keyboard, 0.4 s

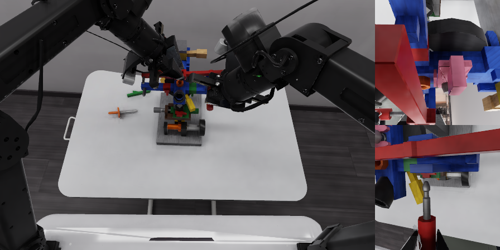R 65 437 300, -37 89 29, 92 39 -3, 14. L -4 430 372, 59 80 1, 2 -2 100, 21. Camera 700, 3 88 48, 100 -3 0

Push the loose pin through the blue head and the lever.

R> x14 L> f4 w1 x21
